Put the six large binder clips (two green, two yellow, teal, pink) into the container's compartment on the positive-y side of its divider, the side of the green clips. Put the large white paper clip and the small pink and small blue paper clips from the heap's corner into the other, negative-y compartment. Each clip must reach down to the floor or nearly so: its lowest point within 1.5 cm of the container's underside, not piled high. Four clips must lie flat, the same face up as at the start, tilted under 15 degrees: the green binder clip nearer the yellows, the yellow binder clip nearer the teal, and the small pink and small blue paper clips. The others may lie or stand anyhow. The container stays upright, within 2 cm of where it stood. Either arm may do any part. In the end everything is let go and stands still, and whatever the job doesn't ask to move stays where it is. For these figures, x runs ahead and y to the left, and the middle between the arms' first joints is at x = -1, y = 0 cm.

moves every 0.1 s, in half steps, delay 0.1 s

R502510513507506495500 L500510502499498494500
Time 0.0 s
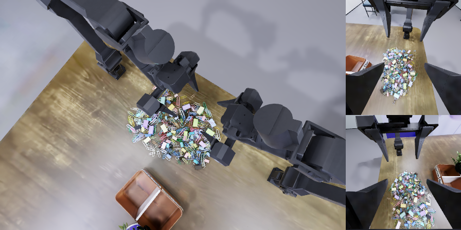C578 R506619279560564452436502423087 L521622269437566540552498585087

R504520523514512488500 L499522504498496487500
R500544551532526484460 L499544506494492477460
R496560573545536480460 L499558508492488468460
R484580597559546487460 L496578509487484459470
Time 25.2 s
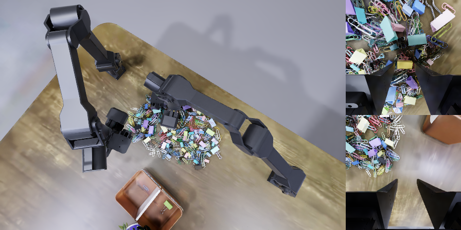C578 R444666258499600494458494410043 L498688291498600501524499597042

L500502502500500500481
L500500500500500500493
L498500498500500500495
L500500500500500500495
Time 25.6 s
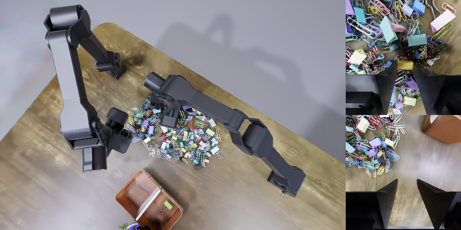C578 R444666258499600494458494410043 L498689291498600501524499597029

L502500500500500500495
L500500500500500500505
hold
hold
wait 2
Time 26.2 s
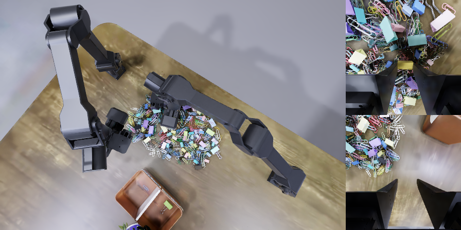C578 R444666258499600494458494410043 L498688291498600502525499597029

L500490500
L500478498
L500450498503500505500
L502432498506500509500
R498504502 L500420480506510511500
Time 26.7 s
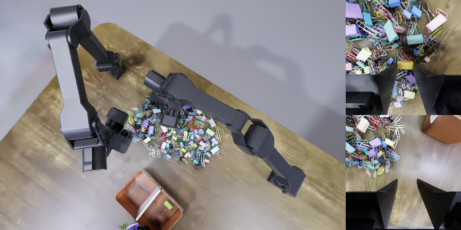C578 R444666258499600494458494410043 L498680291495600503525498597029

R498506502 L501416462502518511500
R499510506502500500500 L504418434497534506500
R500510510502498500500 L506422416493544503500
R509510526502490502500 L502442391490556498500
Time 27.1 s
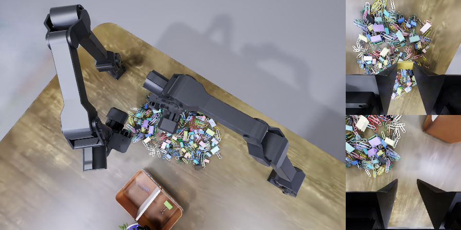C578 R444668259499600494458494410043 L498666282492600505540499592029

R521514541504482503500 L502458380487564493500
R534514559504474501500 L497480367488572498500
R541516571504470501500 L494494362492578500500
R551518583504464501500 L484500359493582505500
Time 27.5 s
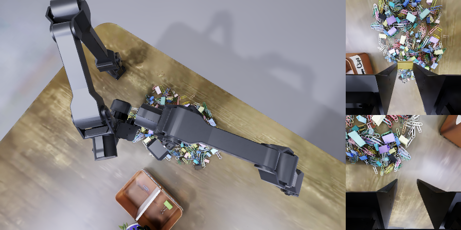C578 R448670268498600496470496405043 L498658257496600502577501564029

R556518590504460501500 L482500358493586505500
R562516593504456501500 L479498362493586505500
R563514595504456501500 L475498365495584507500
R564514594504456499500 L469498372493580507500
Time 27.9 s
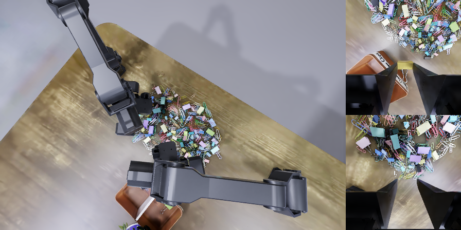C578 R460673285499600497499497400043 L494658229494600503599505511029

R564514594504458499500 L468500380493578505500
R559514585502462498500 L466514398493570505500
R554512578502464498500 L469528407495562505500
R543510563502472498500 L471548425495550503500
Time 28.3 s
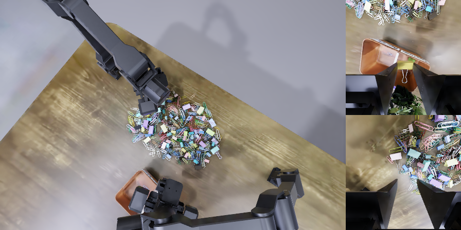C578 R472675303500600499527499404043 L488660206493600504591509460029

R535508553502476500500 L473556438495544503500
R520506532502488500500 L483562460498526502500
R511504516500494500500 L490562480498516502500
R503504505 L494554491
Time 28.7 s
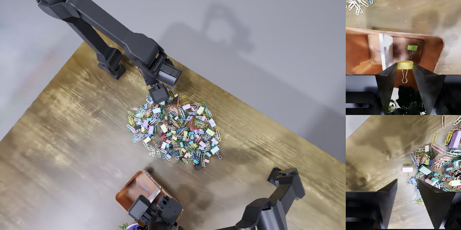C578 R479676312500600500540500408043 L483673195492600505578510438029

L496548497
L500536500
L500528498
L500516498
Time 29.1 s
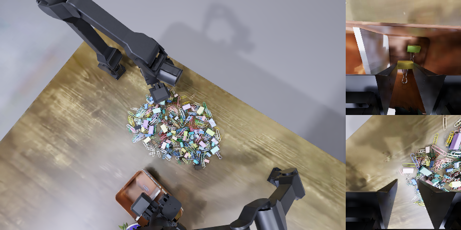C578 R479677312500600500541500409043 L483680195491600505577510437029

L500508500
hold
hold
hold
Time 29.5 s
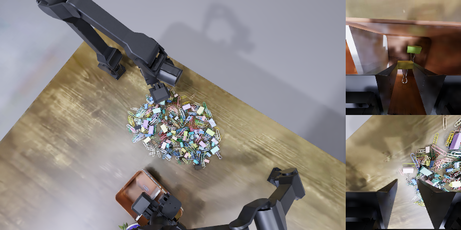C578 R479677312500600500541500409043 L483682195491600505577510437029

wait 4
R504508501 L498500500504500501500
R508518500500498500500 L498496502506500503500
R513530498 L495496505507500505500
R515538497 L495496505505500505500
R511540498 L497498504504500503514
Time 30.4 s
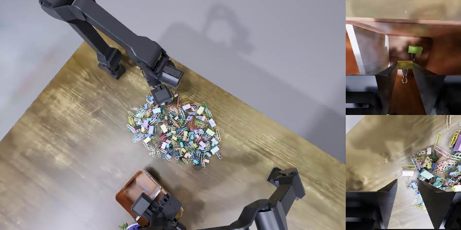C578 R480681312500600500541500409043 L483682196489599508577513437029

R506538499500498498500 L500498500502500500508
R502530500 L500496500
R502522500 L500492500500500500494
R500514500 L500472500500500500506
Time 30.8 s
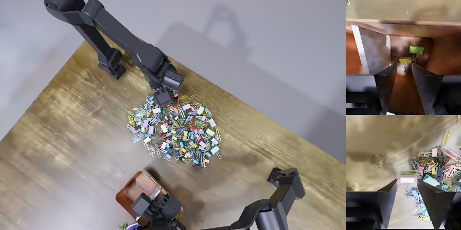C578 R481688312501600500542500409043 L483681196489599509577514438034

R502506500 L502452502
R500502500500500500481 L509432498
R500500500500500500481 L518426493
R500500500500500500494 L527426489
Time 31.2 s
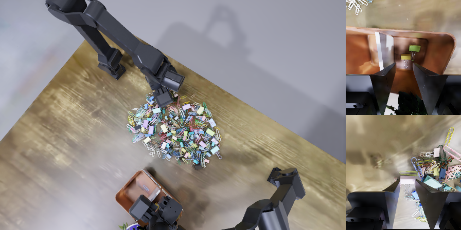C578 R481689312501600500542500409029 L483671196489599509577514438036

R500500500500500500495 L534432484498500500500
R500500500500500500495 L529456489
R500500500500500500495 L522476492
R500500500500500500505 L511492496
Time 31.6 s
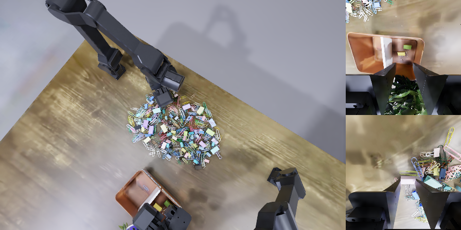C578 R481689312501600500542500409029 L489660193489599508577514438036

L504496499
hold
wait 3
R500490500
R500478500
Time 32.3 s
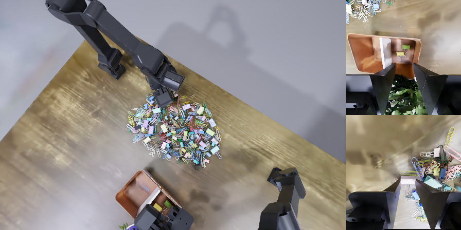C578 R482689312501600500542499409029 L490659193489599508577514437036

R500454500 L503500505500496500500
R500438500 L508502512502492498500
R494422491498506500500 L516506521502480498506
R487416481496512499500 L521506530502472498506
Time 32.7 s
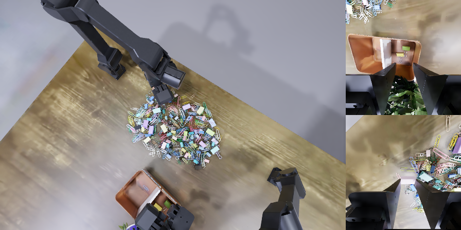C578 R481680312501600500542500409029 L491659194489599508579514440037

R478412465494520497500 L528508544504464499500
R474412456493524495500 L535510549507458497500
R471422439491532494500 L542512559509448496500
R469430429489536494500 L547512564509444496500
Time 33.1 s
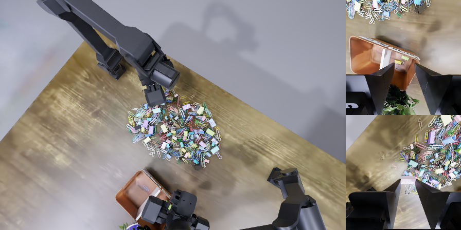C578 R477663304503600496528495404029 L497661203489599508592513464042

R469452415488542490500 L551512573509438496500
R471470405488546488500 L553514577509434496500
R478486390488550486500 L556514580509432494500
R484492381487552485500 L558514580511430494500
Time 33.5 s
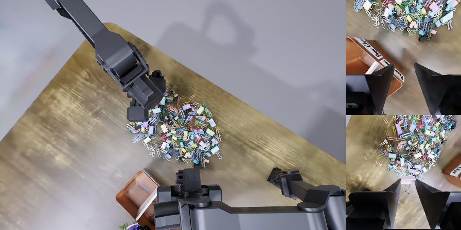C578 R471654287507599486498486401029 L507663218489599508599510507042

R492496368487554481500 L560514583511428496500
R500496362488554479500 L559516585511428496500
R510494353488552477500 L555516586511428494500
R519492349488552475500 L549516587511430494500
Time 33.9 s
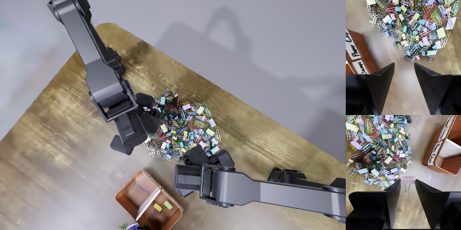C578 R470654260511596474460481411029 L519666234489599508584505554042

R527490346491550474500 L529516595511432496500
R534492344491550472500 L513514602511436496500
R539492349491546472500 L487510610513440498500
R544490354493542474500 L474512613513444498500
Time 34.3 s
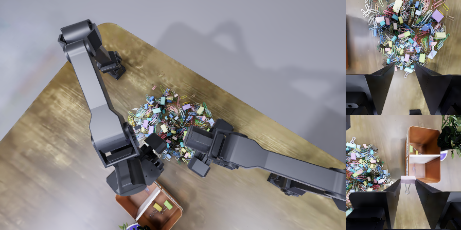C578 R476654229517592463428486432029 L524668254488599509551499586042

R544502364494536477500 L454510613512452500500
R547512372494534477500 L444508614512458500500
R541534392490528476500 L432506603510468502500
R538546405486524477500 L427506594508474501500
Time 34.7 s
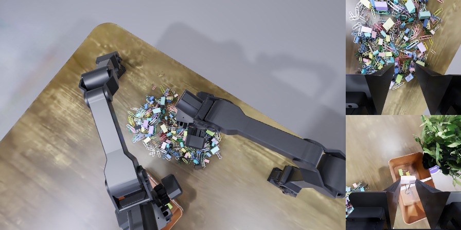C578 R485656203520587455412496453029 L515671277485598511522492597042

R527558432491516484500 L424506579506486501500
R519560455496510491500 L421506564504492503500
R510554480503504496500 L429506552503498505500
R503550493506500501500 L441504544
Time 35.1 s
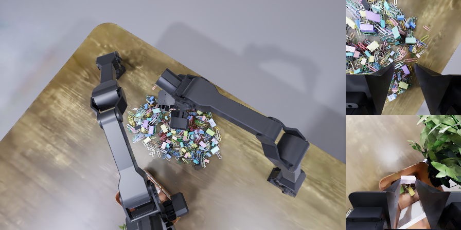C578 R489668190523582448407502463029 L500673292482598513513489599042

R498538498 L458502531
R500530500504500501500 L472502519
R502520500504500501500 L488502510
R500512500 L497502504
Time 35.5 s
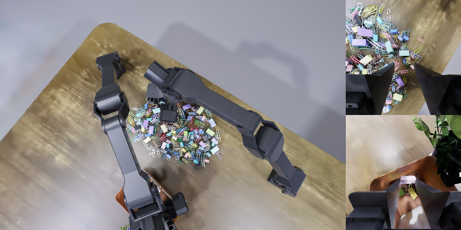C578 R490676190522584451407503463029 L492674297481597513513489599042

hold
hold
hold
hold
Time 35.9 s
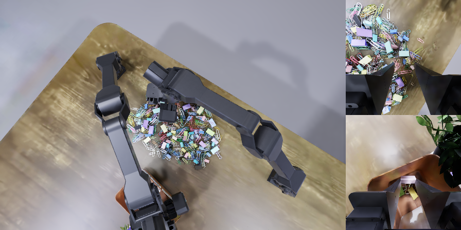C578 R490676190522585451407503463029 L492674297481597513513489599042

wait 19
R500500500502500502514 L494510501502500502500
R502500500502500502508 L489520504
R498496500 L484534507
R498494500 L480542508
R500470502496500497500 L482546507
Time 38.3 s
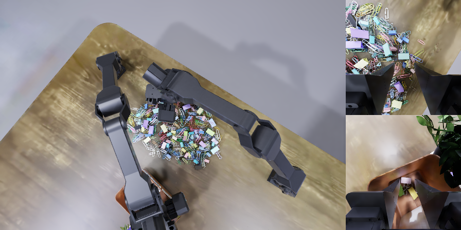C578 R490676190522585452407503463035 L490679298480597514513489599042

R500446502491500496500 L486540508
R494434521494500497500 L491532504
R489430539502500498500 L493524503
R480444561516498503500 L497514504
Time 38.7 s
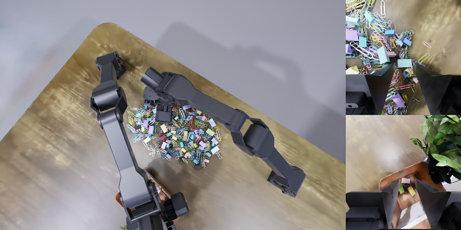C578 R489664193523583449407503463035 L487687299480597514513489599042

R473460578528498505500 L498508502
R477480569528498505500 L498504500500500500481
R482494554522498504500 L500502500500500500481
R491500527510498502500 L500500500500500500493
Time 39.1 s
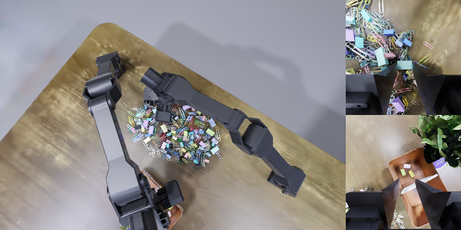C578 R485658205522590462407506463035 L487688299480597514513489599030

R498500512 L502502500500500500494
L500500500500500500494
L500502500500500500494
L500500500500500500504
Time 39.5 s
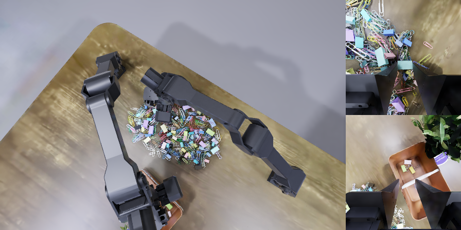C578 R484659207521591465408507462035 L487688299480597514513488599029

hold
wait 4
R493502505502500502500 L502490500
R486504510 L500480500
R468508520503502507485 L500458498503500505500
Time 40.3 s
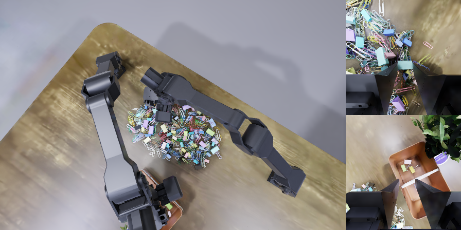C578 R483659208521592466408507462035 L487687299480597514513489599029

R456508530505502507485 L500442498505500507500
R443512542508502510500 L510430481501506504500
R434514548508502512506 L517422465496510501500
R433516565510506512500 L533420433490520500500
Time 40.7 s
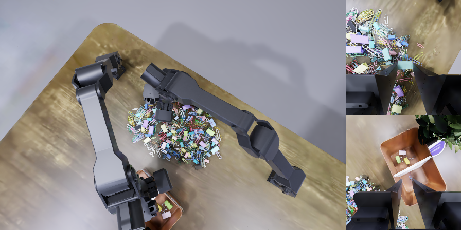C578 R474660215516594469407504463020 L488676298478596515515488598029

R434518579512510510500 L543420411487528502500
R437518596513516509500 L551432383485538503500
R443522609515518507500 L556440368485544505500
R449522621515522507500 L556460356482552507500
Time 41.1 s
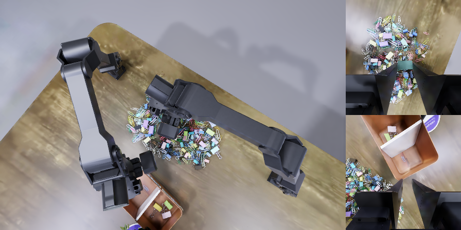C578 R460663235507597477404500472020 L498659275480597511539497592029

R456522626515526507500 L551476349480556508500
R469522631513530505500 L542490345478562508500
R477524634514532503500 L534498344478566508500
R491524633512534502500 L518500351478568506500
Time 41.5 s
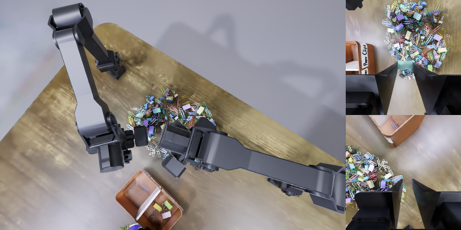C578 R453666257500599485401498488020 L506655248480598508570509571029

R500522630512534502500 L507500355477570506500
R518522621510534500500 L491500366475570505500
R531522616509536496500 L479498374477570506500
R546520602507536493500 L460496389477568504500
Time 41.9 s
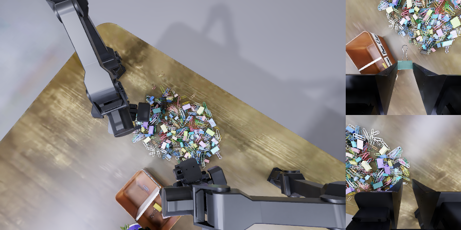C578 R455670283496600493401497512020 L506655219479598505594519529029

R555518594505536493500 L450496401477566502500
R559516587505532493500 L438496417477562502500
R556516582505532495500 L433496426479560502500
R551514573505528495500 L428508441482554501500
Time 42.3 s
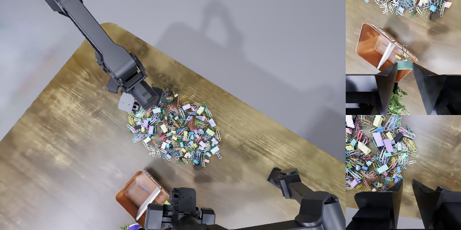C578 R467673303498600497407499537020 L494655199478598501595521477029

R546514568505526495500 L426522451484548501500
R540512556503522494500 L434540463486540499500
R535510549503518496500 L440548472488534500500
R524508535502514498500 L457554482492524500500
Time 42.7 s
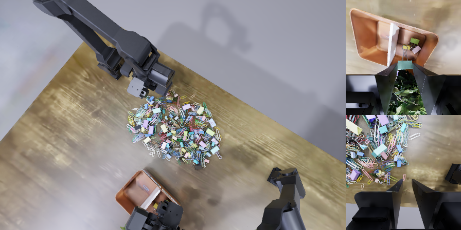C578 R475675314500600499414501550020 L482661191479598499585518451029

R516506525502510498500 L470558488496516501500
R508504512 L485556493498506500500
R503504505 L494552497
L498540500
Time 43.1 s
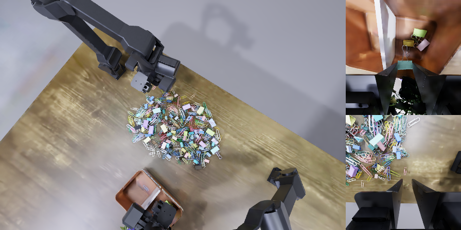C578 R477676318501600500417501555020 L477673189478598498580517443029

L498534500
L498522500
L500516500
L500508500
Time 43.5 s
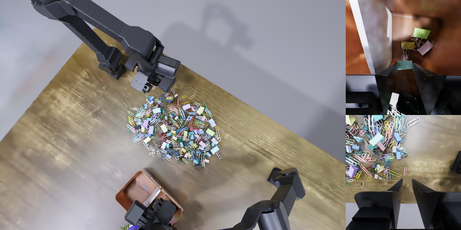C578 R478676318501600500417501555020 L477679189479598498580516443029

hold
hold
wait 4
R500508500500502500500 L500500500500500500514
R501516496500504500500 L500500500500500500508
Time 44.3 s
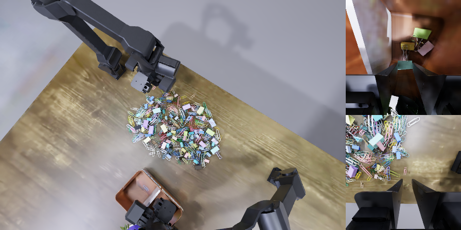C578 R477677318501600500417501555020 L477680189479598498580517443031

R499528494500506500500 L500498500
R501536494500508500500 L500494500500500500494
R501542496 L500470498498500502506
R500542498 L502450500
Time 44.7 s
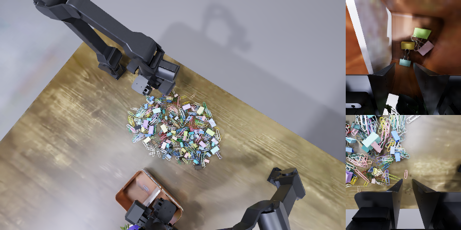C578 R478684317501600500419501559020 L477678189478598498580517443036

R500538500 L515432505502500498500
R500532498 L529428508507500493500
R498524500 L546434513510502488500
R500518500 L556444515513502486500
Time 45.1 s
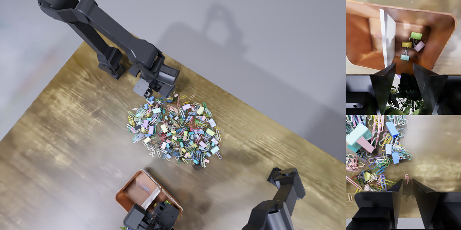C578 R477690317501600500419501559020 L480666190481598500581516443036

R500510500 L548468513510502490500
R500504500 L539488511510502492500
R498504502500502500486 L521500506505502495500
R498504502500502500486 L507500503
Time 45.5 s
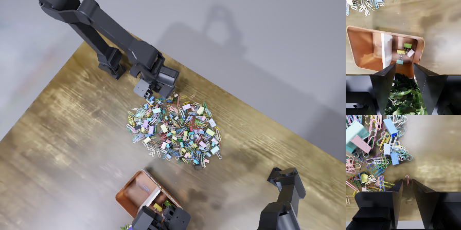C578 R477691317501600500419501559016 L489660192488599507581514444036

R500498498498500500495
hold
hold
hold
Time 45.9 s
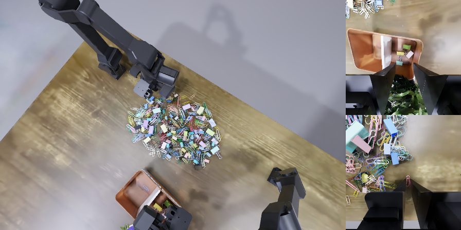C578 R477691317501600500420501559005 L489660193488599507581514443036

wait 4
R500488500 L506502503500496500500
R500476500 L508502512500494498500
R500452498 L516506525502486498506
R500436498 L524506535502480498506
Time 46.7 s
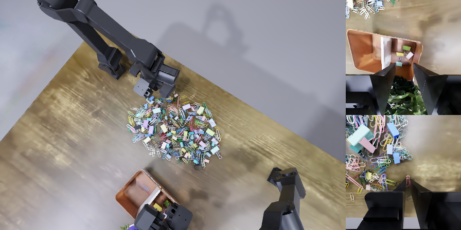C578 R478687317502600499420502560005 L491660194489599507583513446037

R496420487 L533510549503474496500
R489416473 L538508558503470496500
R483416452498500502500 L544514569503462494500
R479420439495500503500 L545514576503458494500
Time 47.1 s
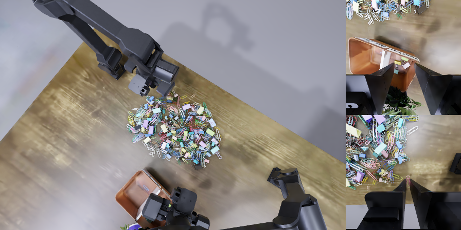C578 R477672313501600499420501560005 L498661205490599506592512462042

R475438420495502503500 L549516587505456495500
R470454409495502505500 L550516591505452495500
R472476393493502503500 L548518599503450494500
R473490383493500503500 L550518601503448493500
